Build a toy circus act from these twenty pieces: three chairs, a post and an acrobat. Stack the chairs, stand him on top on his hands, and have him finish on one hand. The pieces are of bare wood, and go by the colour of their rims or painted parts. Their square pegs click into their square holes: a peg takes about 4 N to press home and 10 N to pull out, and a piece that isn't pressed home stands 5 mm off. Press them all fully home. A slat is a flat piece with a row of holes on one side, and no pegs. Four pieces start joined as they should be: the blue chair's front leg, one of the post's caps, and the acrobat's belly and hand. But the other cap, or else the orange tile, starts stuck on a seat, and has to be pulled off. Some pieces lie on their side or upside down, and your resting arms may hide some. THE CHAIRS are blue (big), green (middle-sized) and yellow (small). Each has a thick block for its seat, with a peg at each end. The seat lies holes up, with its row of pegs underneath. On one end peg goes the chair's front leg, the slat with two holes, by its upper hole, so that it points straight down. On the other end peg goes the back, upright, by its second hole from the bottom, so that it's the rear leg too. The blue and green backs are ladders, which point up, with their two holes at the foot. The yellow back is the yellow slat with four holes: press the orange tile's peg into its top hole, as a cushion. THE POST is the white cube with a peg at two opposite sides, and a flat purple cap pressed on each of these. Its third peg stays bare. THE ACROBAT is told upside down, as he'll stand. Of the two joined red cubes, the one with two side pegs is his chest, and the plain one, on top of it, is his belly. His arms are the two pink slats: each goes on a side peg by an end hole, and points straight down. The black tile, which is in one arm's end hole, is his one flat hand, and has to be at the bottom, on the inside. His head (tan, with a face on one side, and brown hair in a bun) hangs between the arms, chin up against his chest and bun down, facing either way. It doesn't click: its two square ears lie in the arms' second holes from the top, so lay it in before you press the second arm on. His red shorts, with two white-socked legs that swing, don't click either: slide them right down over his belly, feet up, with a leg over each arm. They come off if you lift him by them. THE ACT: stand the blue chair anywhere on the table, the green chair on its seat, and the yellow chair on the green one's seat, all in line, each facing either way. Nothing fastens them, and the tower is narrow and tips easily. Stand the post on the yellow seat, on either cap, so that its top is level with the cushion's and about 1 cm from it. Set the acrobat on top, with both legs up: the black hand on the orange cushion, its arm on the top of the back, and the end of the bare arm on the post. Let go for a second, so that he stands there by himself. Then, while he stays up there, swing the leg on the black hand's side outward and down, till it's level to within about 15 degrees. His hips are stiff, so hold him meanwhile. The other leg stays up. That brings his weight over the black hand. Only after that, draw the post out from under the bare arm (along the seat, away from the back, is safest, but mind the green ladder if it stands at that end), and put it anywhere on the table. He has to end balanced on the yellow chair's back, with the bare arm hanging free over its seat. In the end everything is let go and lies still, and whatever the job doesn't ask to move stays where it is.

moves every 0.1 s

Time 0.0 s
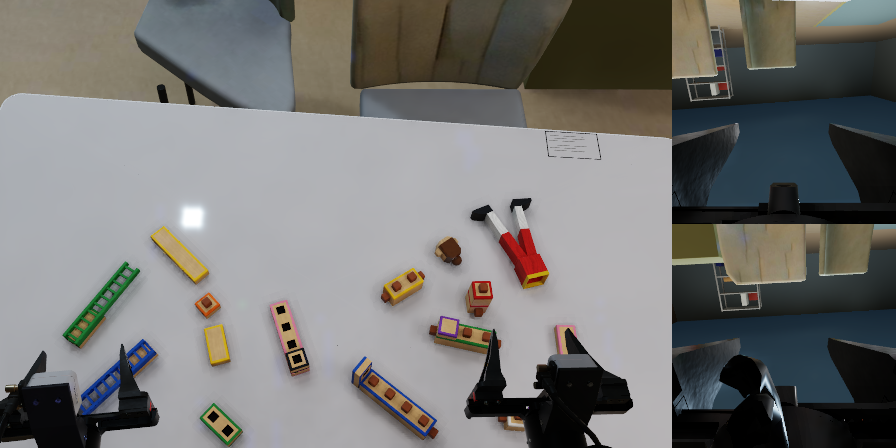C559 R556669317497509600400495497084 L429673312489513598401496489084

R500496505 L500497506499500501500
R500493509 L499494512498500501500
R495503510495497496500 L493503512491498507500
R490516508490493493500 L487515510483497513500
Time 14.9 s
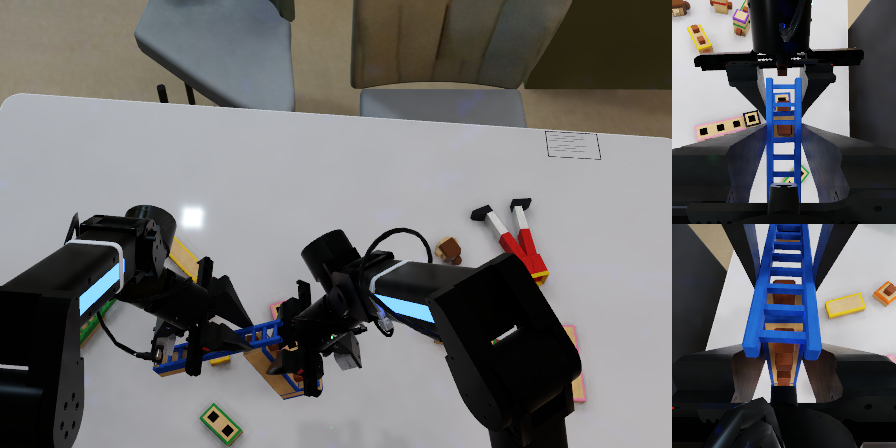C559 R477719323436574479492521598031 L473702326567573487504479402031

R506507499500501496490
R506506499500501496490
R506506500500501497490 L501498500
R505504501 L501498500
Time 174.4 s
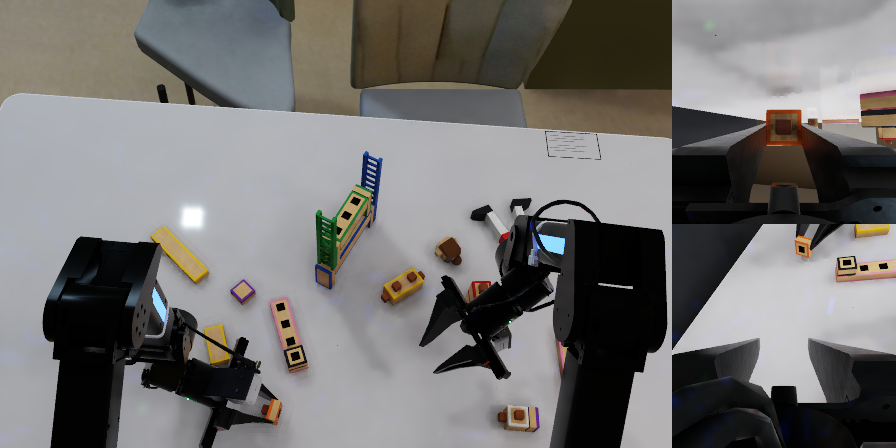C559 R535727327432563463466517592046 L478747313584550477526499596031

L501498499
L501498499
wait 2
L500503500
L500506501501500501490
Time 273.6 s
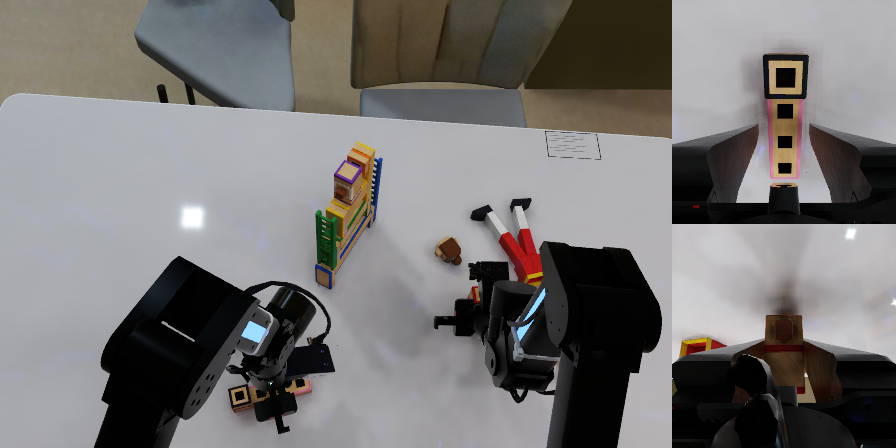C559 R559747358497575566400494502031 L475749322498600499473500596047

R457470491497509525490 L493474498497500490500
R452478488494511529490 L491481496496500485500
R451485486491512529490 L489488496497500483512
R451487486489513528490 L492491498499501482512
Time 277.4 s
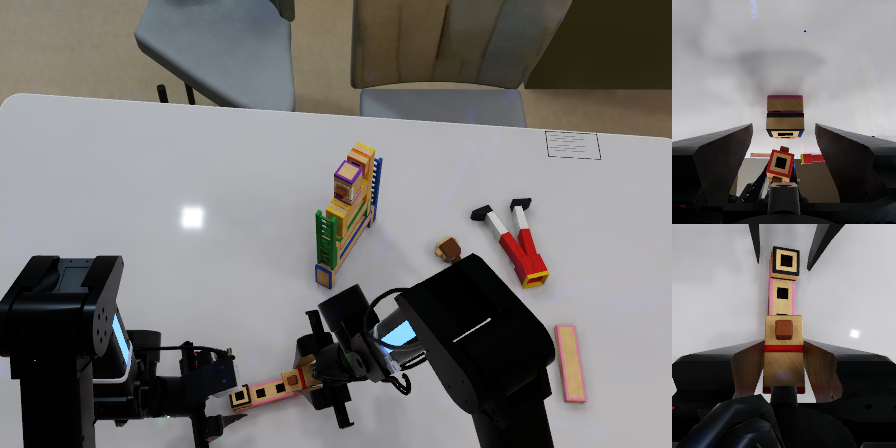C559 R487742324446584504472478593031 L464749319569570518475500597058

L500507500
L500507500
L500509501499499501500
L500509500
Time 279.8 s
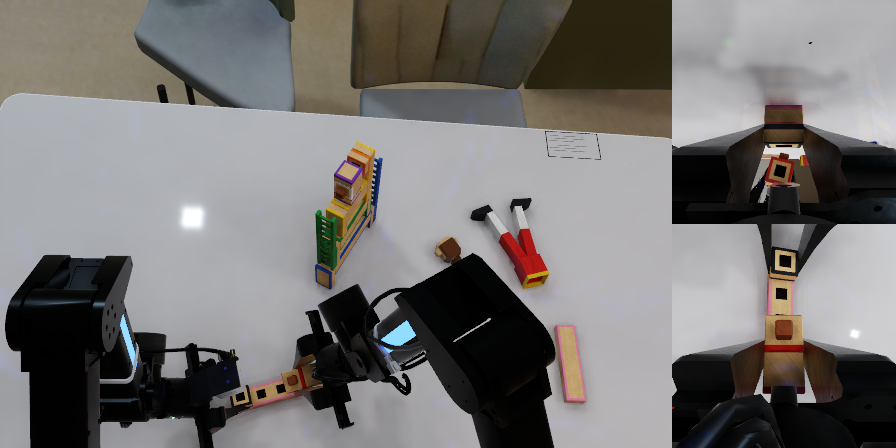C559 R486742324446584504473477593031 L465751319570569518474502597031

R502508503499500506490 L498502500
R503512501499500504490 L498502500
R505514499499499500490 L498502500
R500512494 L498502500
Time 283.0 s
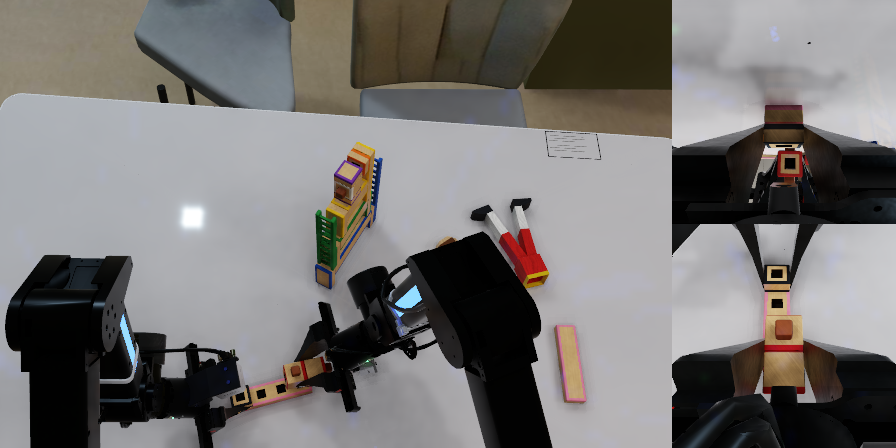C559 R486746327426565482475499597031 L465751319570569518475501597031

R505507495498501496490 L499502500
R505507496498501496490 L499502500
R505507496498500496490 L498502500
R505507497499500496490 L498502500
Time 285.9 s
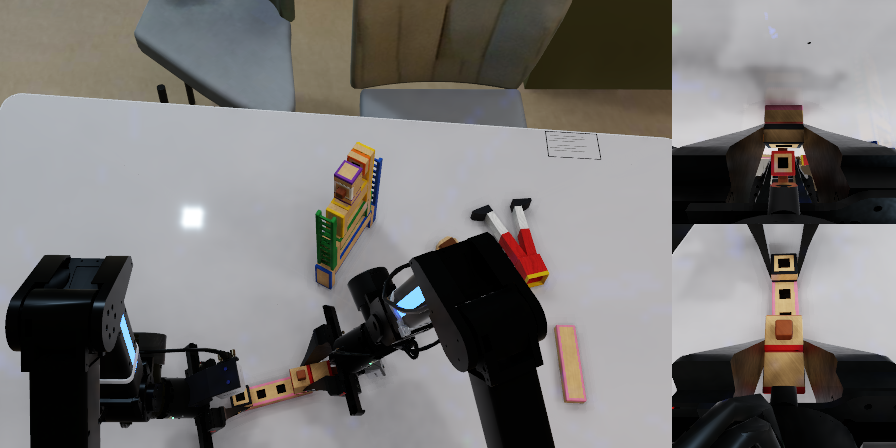C559 R488746325431570481476503597031 L465751319570569518475501597031

R489485506502499509490 L499502500
R489485506502499509490 L498502500
R489485506502499509490 L498502500
R490486505501499509490 L499502500
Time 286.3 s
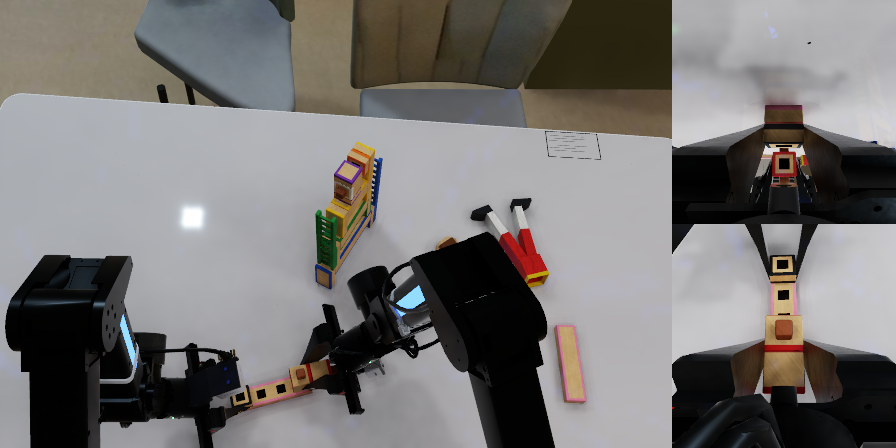C559 R488746325431570481476502597031 L465751319570569518475501597031

R491487503501500508490 L498502500
R494491501501500505490 L498502500
R496495501 L499502500
R497498500 L498502500
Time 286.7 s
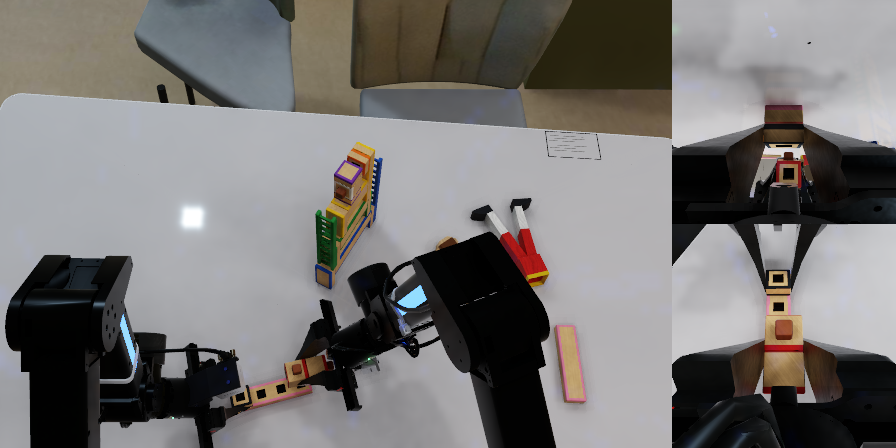C559 R486743326427566482476499597031 L465751319570569518475501597031

R498499499 L498502500
L498502500
L499502500
L499502500
L498502500
R500498499501499498490 L498502500
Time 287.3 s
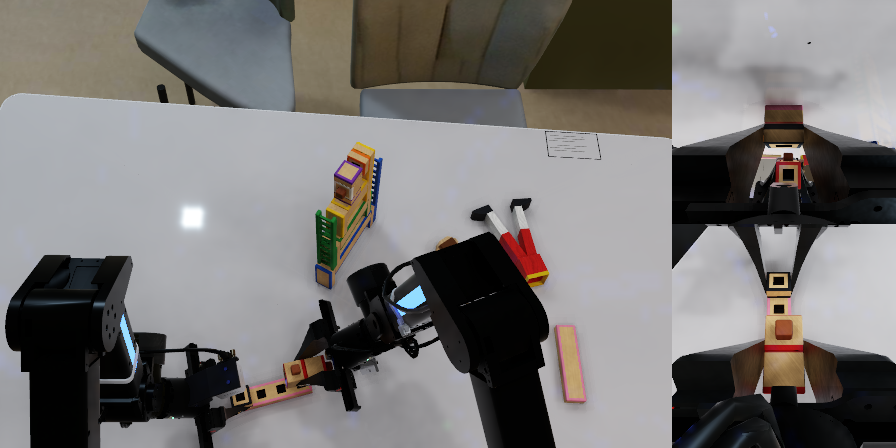C559 R486742326427565482476499597031 L465751319570569518475501597031

R501497499503499496490 L498502500
R502493498509499490490 L498502500
R504490498514499485490 L498502500
R504488499518500483490 L498502500
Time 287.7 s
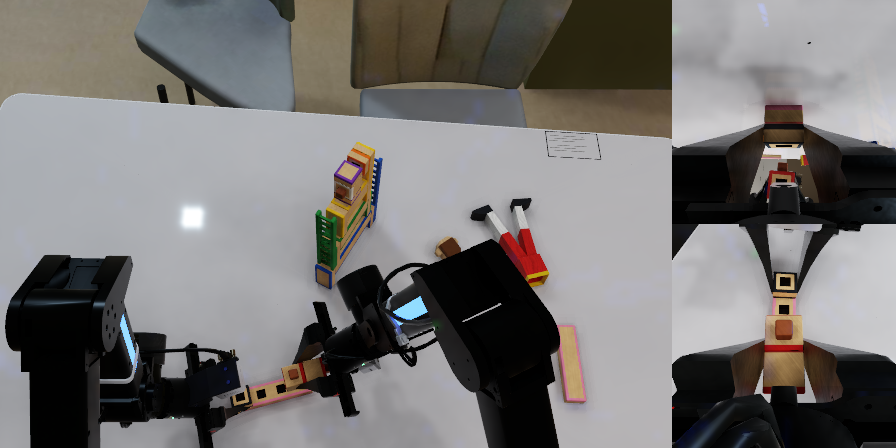C559 R486738324435575489473491596031 L465751319570569518475501597031

R505488501520501482490 L499502501
R505504502515501486490 L499502500
R504518504510502491490 L498502500
R505521504505502495490 L498502500
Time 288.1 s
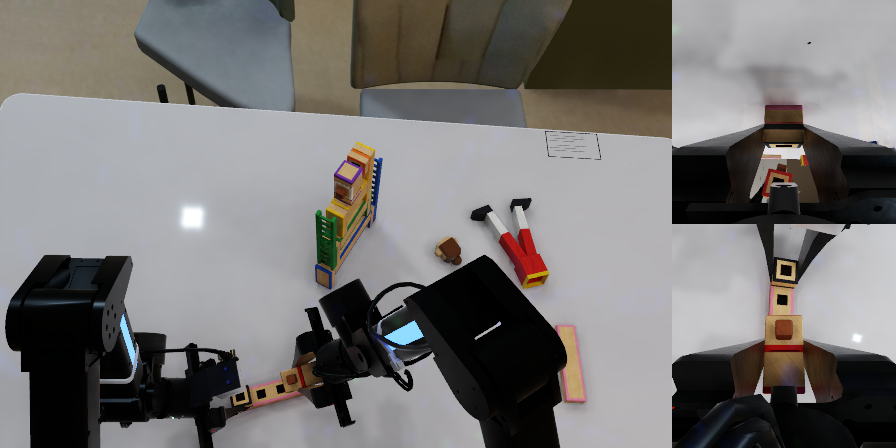C559 R487740323446584502471479593031 L465751319570569518475501597031

R504516503503501497490 L498502500
R502507505502501498490 L499502500
R502503504 L499502500
R502502503 L498502500
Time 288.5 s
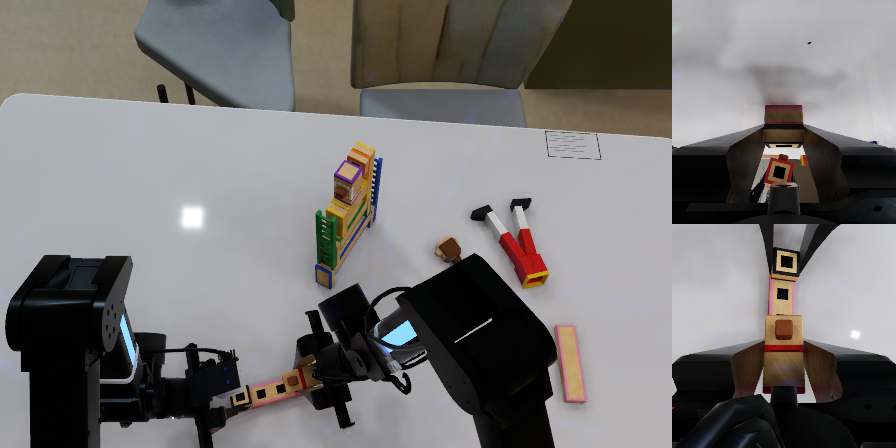C559 R487742324446584504471478593031 L465751319570569518475501597031

R503503501 L498502500
R503503501 L498502500
R503503501 L498502500
R502502501 L499502500
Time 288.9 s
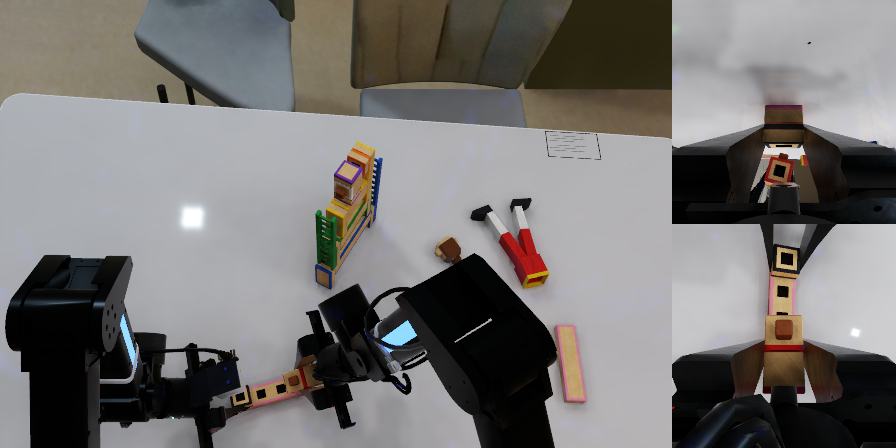C559 R487742324447585504472478593031 L465751319570569518475501597031

L498502500
L498502500
L498502500
L498502500
L498502500
L499502500
R500504502 L498502500
R500508504499500501490 L498502500
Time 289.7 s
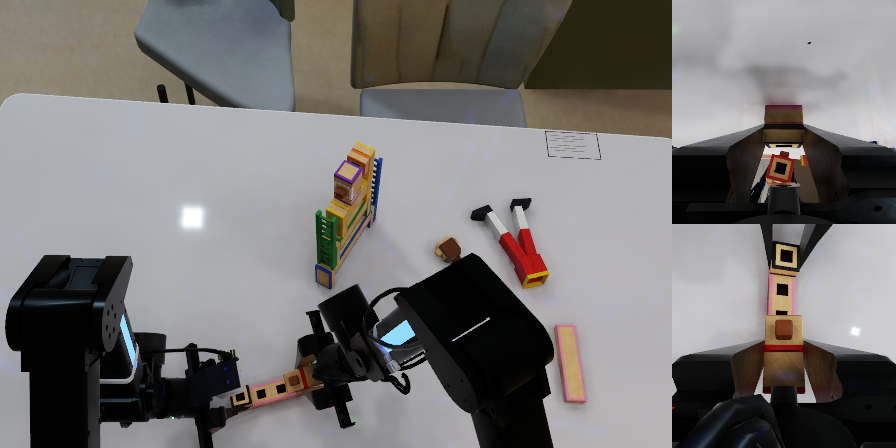C559 R487743324448585504472478593031 L465751319570569518475501597031

R503511503 L499502500
R504511501499500500490 L498502500
R501509495 L498502500
R499509490498499499490 L498502500
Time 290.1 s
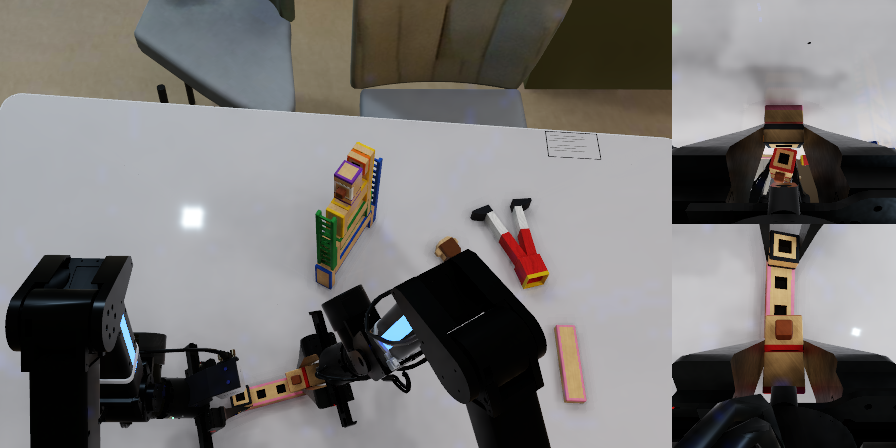C559 R488746325447585504473478594031 L465751319570569518475501597031

R499510490 L499502500
R499510489497499498490 L499502500
R499510490492499502490 L498502500
R500510491486499505490 L498502500
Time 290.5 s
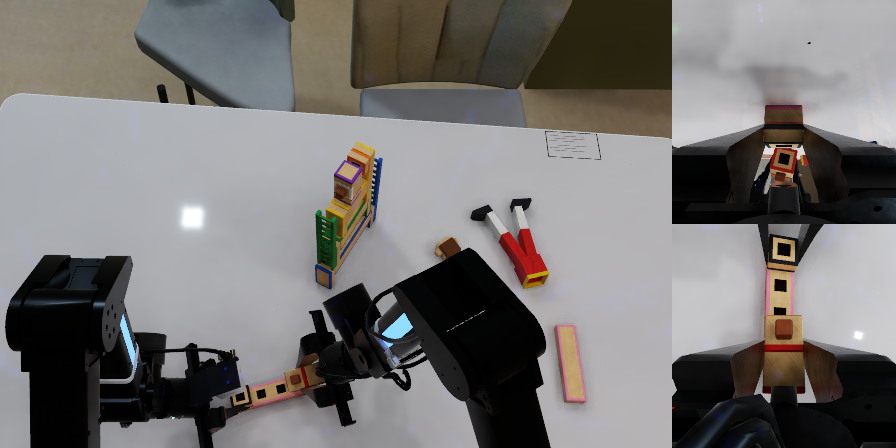C559 R487746325444583500474482595031 L465751319570569518475501597031

R501510492483500507490 L498502500
R503511493483499506490 L499502500
R504511493484499505490 L498502500
R506512493485499504490 L498502500
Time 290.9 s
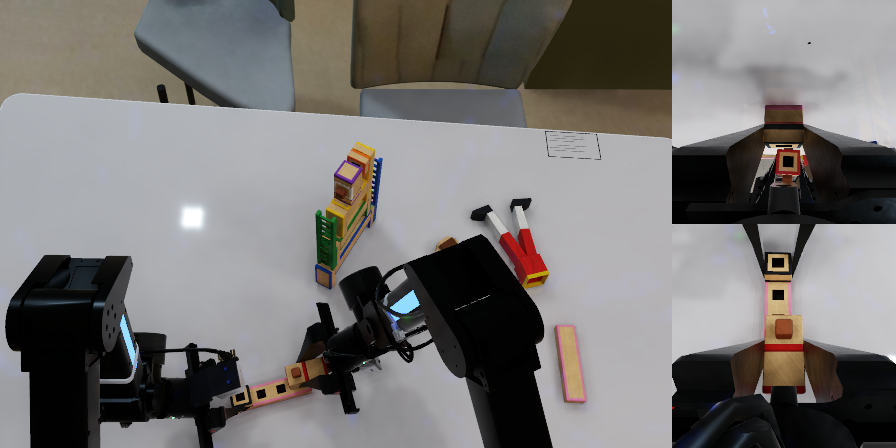C559 R487746326433572484475498597031 L465751319570569518475501597031

R505513494492499500490 L498502500
R505513494497499497490 L498502500
R507519494499499493490 L499502500
R510525492499500491490 L498502500
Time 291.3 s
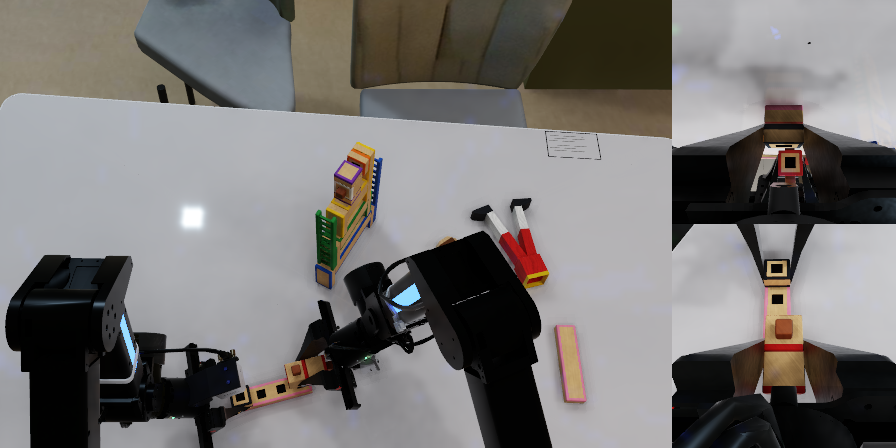C559 R486746327429568480475502597031 L465751319570569518475501597031

R511524492500501488490 L498502500
R511523492501503484490 L499502500
R512524492503503487490 L498502500
R512524492505503491490 L498502500
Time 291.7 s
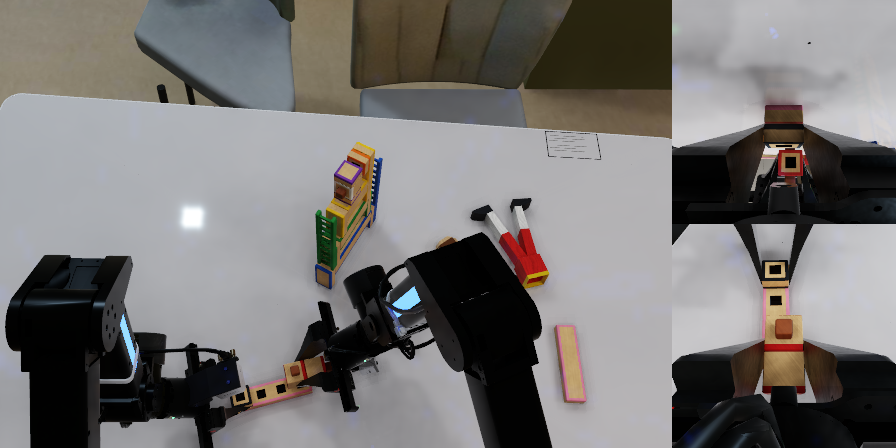C559 R486746327428568484477498597031 L465751319570569518475501597031

R513524493500498494490 L498502500
R514524495495494493490 L498502500
R514524494493493488490 L499502500
R514524493495495481490 L498502500
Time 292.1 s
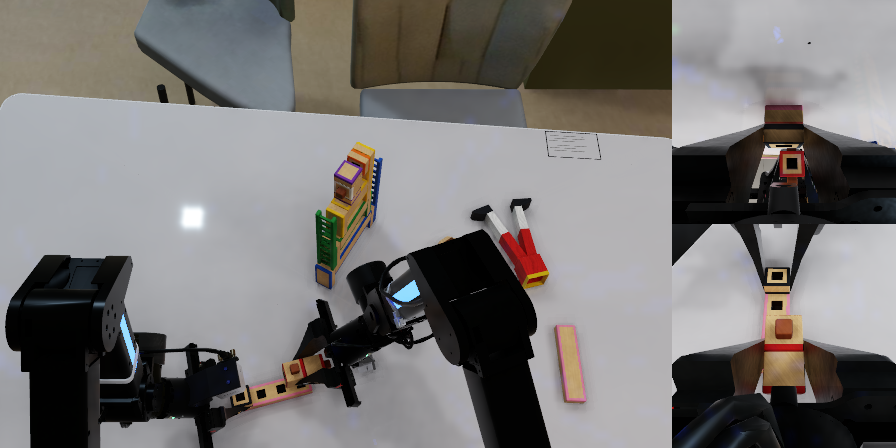C559 R485746327426563476471503596031 L465751319570569518475501597031

R515524491500500481490 L498502500
R517525490504504484490 L498502500
R513516493503504489490 L499502500
R509507496500503491490 L499502500
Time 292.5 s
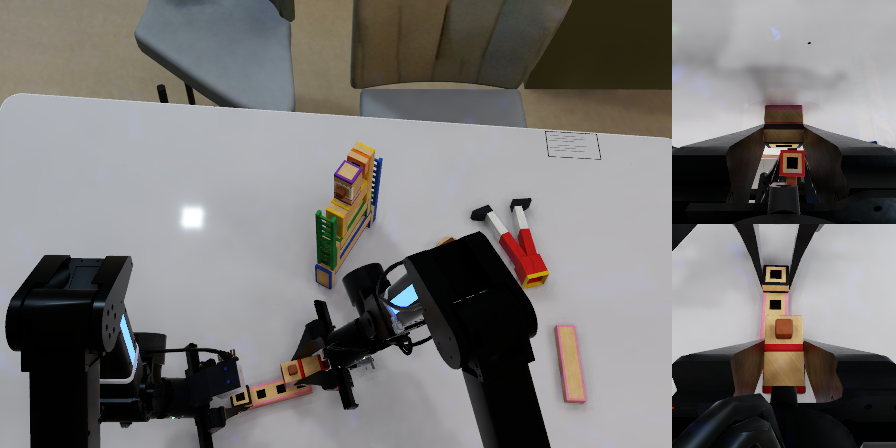C559 R485746327428566481473498596031 L465751319570569518475501597031

R510508496499501491490 L498502500
R510509495498501492490 L498502500
R510508495498501493490 L498502500
R510509495498501493490 L498502500
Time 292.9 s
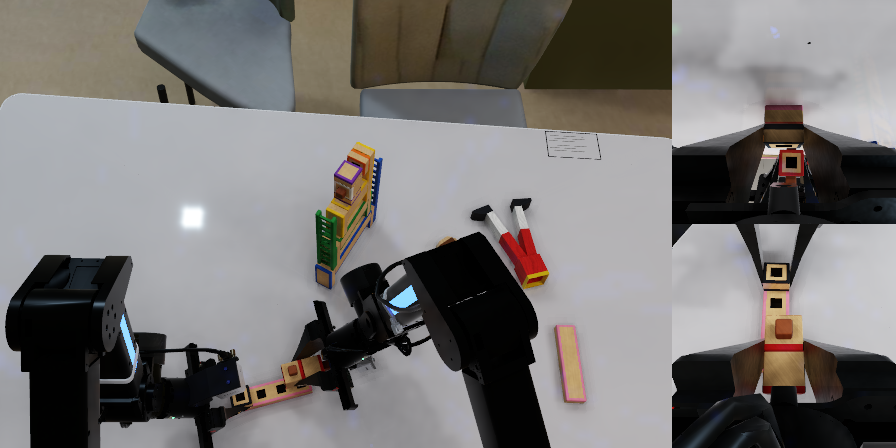C559 R485746327429568481473498596031 L465751319570569518475501597031

R509509495498501494490 L498502500
R509508496498501494490 L499502500
R508508496498501494490 L499502500
R507508497498501495490 L498502500
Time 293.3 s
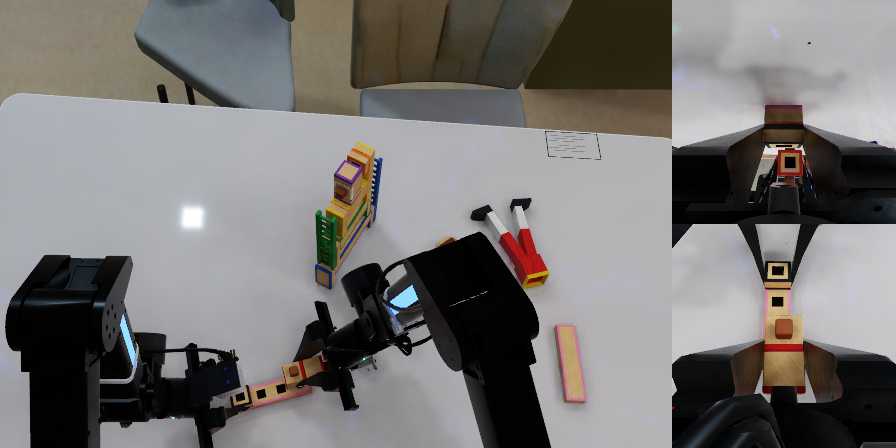C559 R485746327430568481473500596031 L465751319570569518475501597031

R507508497499501495490 L498502500
R506507498499501495490 L498502500
R506507498500500496490 L499502500
R506507498500500496490 L499502500
R505507498500500496490 L498502500
R505507498500500496490 L498502500
R505507499500500496490 L498502500
R505507499500500496490 L498502500
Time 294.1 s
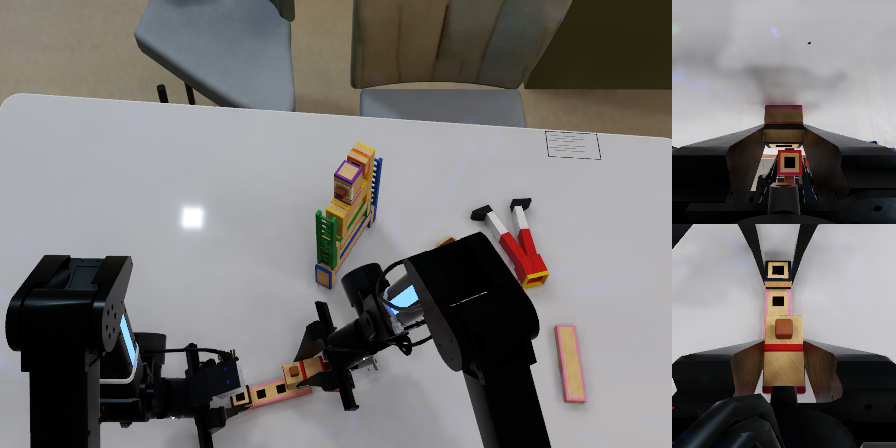C559 R486746327430569481474500597031 L465751319570569518475501597031

R506507498500500496490 L498502500
R506507498500501496490 L498502501
R505507498500500496490 L499502500
R505507499500500496490 L499502500
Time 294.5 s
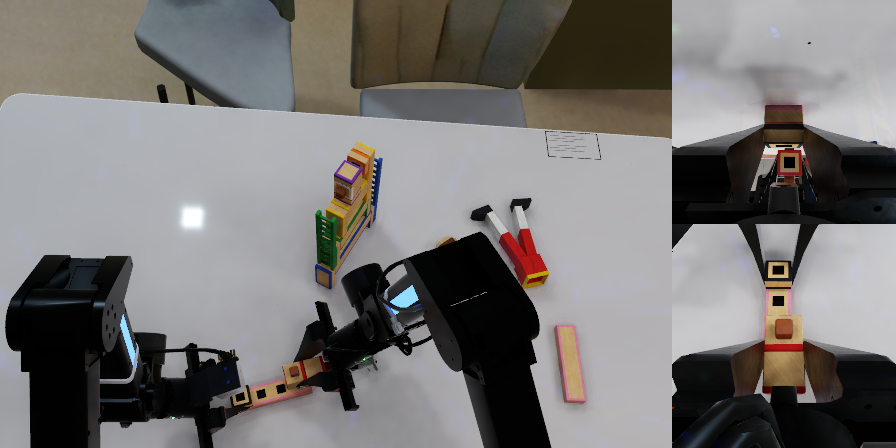C559 R486746326430569481474500597031 L465751319570569518475501597031

R505507499500500496490 L498502500
R505507498500500496490 L498502500
R505507499500500496490 L498502500
R502499501501500499490 L498502500
R498492503501500501490 L499502500
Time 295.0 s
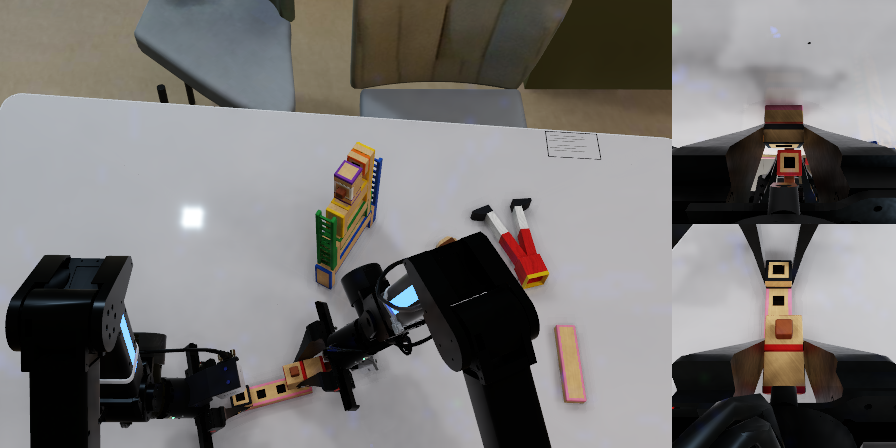C559 R486746326430569481474500596031 L465751319570569518475501597031

R498491502 L498502501
R497491502 L498502500
R495489502501500504490 L498502500
R494488503501500504490 L499502500
